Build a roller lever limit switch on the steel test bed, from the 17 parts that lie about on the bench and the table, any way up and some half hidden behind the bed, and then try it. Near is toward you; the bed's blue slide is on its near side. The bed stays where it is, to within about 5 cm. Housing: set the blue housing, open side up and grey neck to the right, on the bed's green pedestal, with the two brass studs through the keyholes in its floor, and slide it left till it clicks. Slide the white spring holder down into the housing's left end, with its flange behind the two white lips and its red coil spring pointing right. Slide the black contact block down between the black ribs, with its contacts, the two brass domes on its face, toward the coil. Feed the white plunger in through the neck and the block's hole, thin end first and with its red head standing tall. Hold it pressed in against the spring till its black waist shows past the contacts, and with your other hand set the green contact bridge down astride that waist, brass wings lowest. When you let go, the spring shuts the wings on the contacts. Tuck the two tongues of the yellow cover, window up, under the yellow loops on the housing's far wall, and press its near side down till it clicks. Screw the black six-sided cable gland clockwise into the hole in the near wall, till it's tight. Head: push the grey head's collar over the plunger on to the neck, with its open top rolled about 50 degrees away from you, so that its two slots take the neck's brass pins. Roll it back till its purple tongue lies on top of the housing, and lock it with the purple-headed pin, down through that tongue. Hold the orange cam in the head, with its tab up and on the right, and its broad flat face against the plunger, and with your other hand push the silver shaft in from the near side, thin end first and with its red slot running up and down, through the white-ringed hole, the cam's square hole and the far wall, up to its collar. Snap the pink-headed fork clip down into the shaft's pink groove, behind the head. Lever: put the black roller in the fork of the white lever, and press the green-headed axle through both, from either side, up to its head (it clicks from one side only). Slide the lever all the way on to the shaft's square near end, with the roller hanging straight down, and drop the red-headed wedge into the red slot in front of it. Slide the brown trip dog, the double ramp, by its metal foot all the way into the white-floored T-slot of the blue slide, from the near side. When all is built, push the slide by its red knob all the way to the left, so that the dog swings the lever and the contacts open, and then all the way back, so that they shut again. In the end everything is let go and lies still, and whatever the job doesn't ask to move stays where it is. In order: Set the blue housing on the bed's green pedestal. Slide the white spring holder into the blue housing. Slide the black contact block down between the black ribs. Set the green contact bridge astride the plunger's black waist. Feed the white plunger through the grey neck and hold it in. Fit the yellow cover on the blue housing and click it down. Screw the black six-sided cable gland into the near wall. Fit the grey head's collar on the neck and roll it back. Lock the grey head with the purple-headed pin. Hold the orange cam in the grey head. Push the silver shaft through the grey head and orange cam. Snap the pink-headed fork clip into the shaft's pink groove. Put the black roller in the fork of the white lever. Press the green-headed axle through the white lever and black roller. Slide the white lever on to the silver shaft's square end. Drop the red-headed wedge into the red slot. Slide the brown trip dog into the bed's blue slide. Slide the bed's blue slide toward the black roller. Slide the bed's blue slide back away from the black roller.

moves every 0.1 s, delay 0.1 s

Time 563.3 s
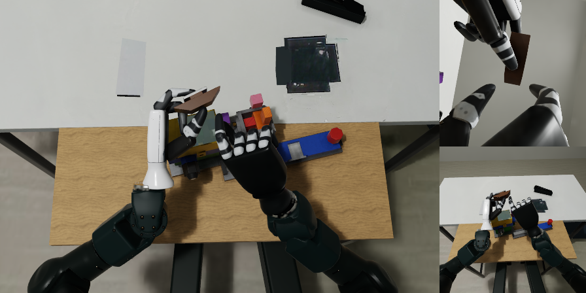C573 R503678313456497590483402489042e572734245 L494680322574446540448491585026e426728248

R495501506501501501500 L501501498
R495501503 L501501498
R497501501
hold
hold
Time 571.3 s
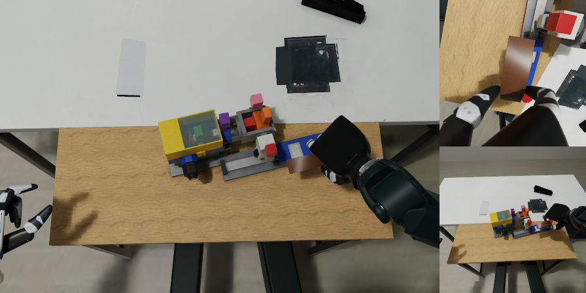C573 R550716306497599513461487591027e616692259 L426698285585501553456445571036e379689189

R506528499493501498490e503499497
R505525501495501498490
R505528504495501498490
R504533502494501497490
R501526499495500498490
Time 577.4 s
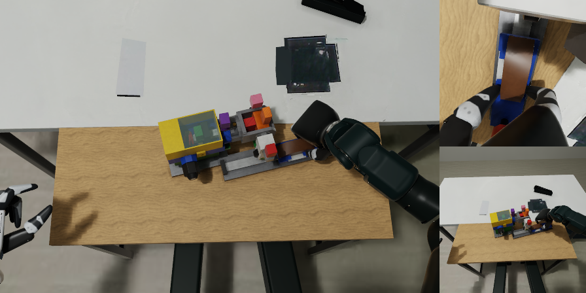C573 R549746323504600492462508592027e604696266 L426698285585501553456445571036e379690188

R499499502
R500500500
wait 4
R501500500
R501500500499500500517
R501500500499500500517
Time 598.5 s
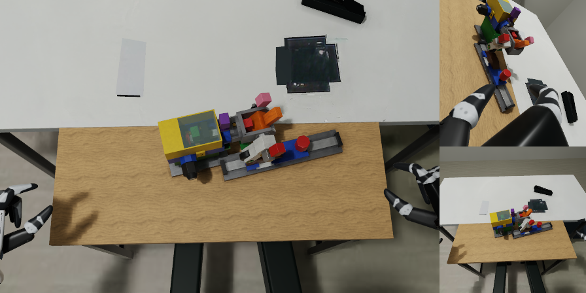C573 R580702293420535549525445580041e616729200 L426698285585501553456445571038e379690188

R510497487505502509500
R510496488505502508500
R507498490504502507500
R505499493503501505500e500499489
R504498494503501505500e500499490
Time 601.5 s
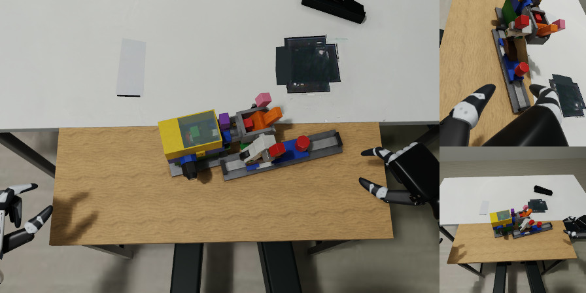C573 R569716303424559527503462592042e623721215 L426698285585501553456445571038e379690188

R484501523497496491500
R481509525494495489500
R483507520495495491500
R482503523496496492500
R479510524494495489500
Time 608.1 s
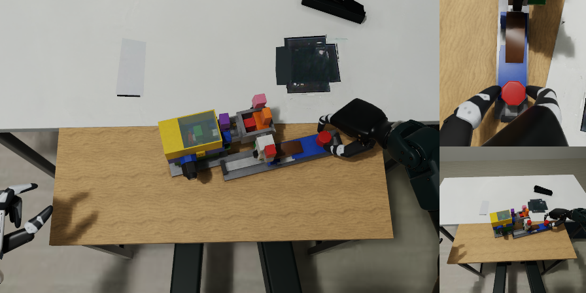C573 R558739324452587490475497597028e611709252 L426698285585501553456445571038e379690188

R514499501500502500490
R516500504498497499490
R513501507498497498490
R510500506501502498490e506490502
R509500505503507499490e510496494
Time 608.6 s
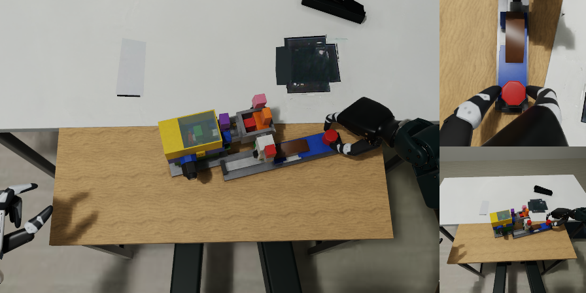C573 R562739325452587490475497597028e612708252 L426698285585501553456445571038e379690188

R511498503503506500490
R511499502499501500490
R512499503496497498490
R512499504498498497490
R509499503502502498490
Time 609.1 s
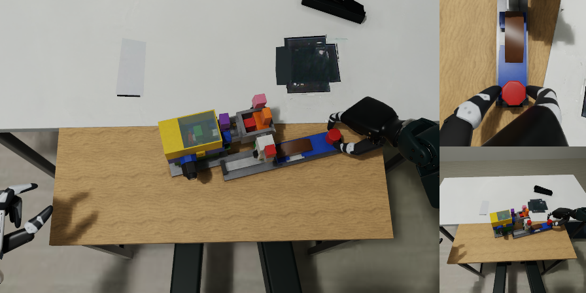C573 R564739325452587490476498597028e614706252 L426698285585501553456445571038e379690188

R508498503505505501490
R509500503502503501490
R509501503
R508499504e505493501
R506499503e505494500
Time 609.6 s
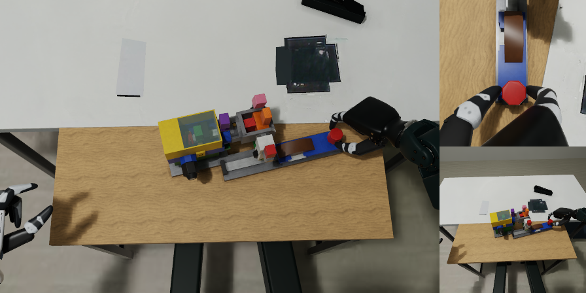C573 R565739326451587492477496597029e615706251 L426698285585501553456445571038e379690188

R507498503
R507498504
R506499504
R506500502
R506500502
R504500502501501499526
R501500501501500500526
R502500501500500499520
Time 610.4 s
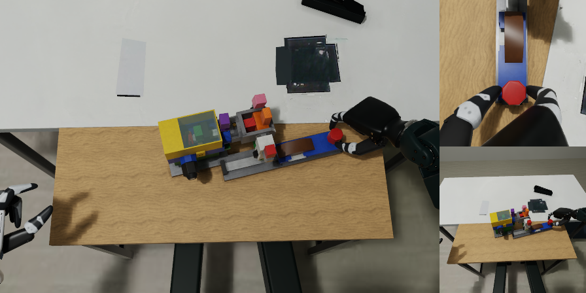C573 R565739326452587492477496597034e616705251 L426698285585501553456445571038e379690188

R498499500500500500505
R496499500
R497500500
R497500500
R496499500
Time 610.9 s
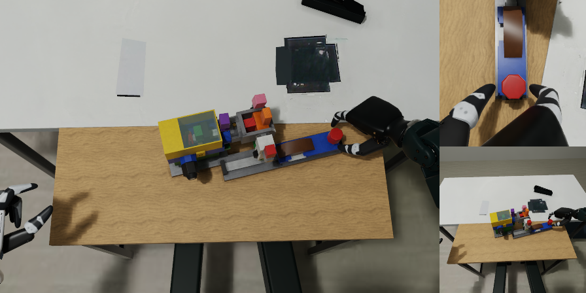C573 R566739326452587493478496598042e617704251 L426698285585501553456445571038e379690188

R497499500
R498500500
hold
R505489501
R511477502
R517469495506503507500
R520463491512506512500
R523473478512507513500
R525486468509507513500
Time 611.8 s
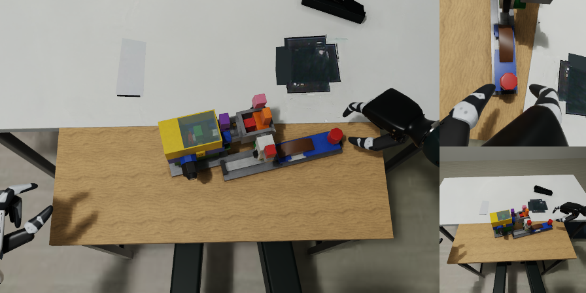C573 R570724325441581505483481597042e622703245 L426698285585501553456445571038e379690188

R522488463509507514500
R521490461508508513500
R519492459508507513500e519508442
R517493459508507514500e514507442
R517493460508507513500
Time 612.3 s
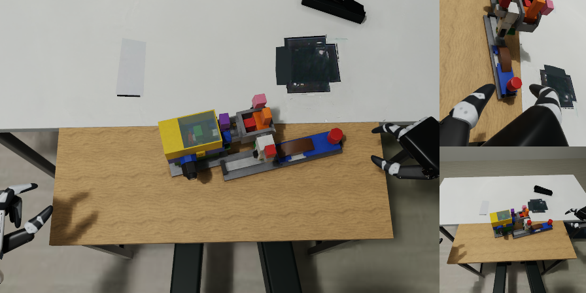C573 R578711311425559529502458591042e631708221 L426698285585501553456445571038e379690188

R515492460508506514500
R513493461508506515500
R511494462508506515500
R509495464508506516500
R509494466509507517500
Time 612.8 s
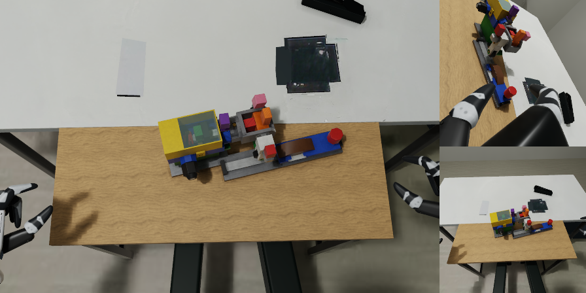C573 R584702296418536546520444580042e631713200 L426698285585501553456445571038e379690188

R507496471509507517500
R506497476510507517500
R503501487506504511500
R501503495501502505500
R500502499
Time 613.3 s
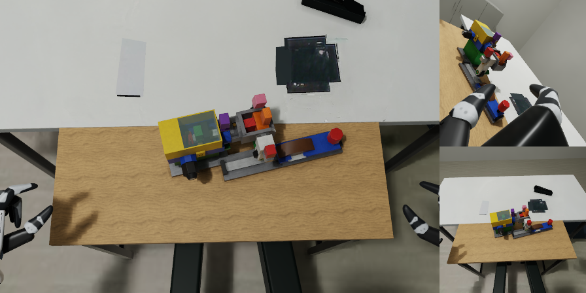C573 R587698284418506557542439567042e621723186 L426698285585501553456445571038e379690188

hold
hold
hold
hold
hold
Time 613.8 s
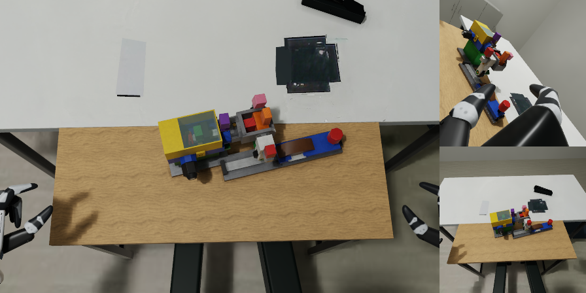C573 R587698284418506557542439567042e621723185 L426698285585501553456445571038e379690188

hold
hold
hold
hold
hold
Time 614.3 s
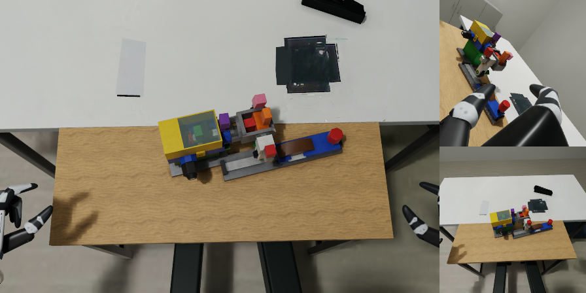C573 R587698284418506557543439567042e621723185 L426698285585501553456445571039e379690188

hold
hold
hold
hold
hold
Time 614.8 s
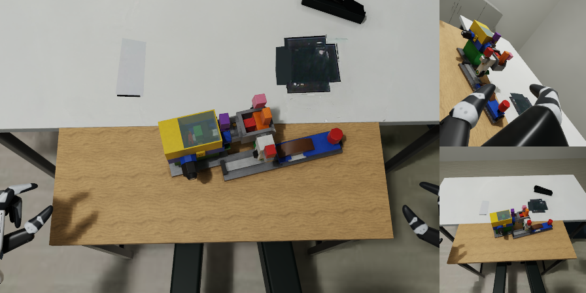C573 R587698284418506557543439567042e621723185 L426698285585501553456445571039e379690188

done
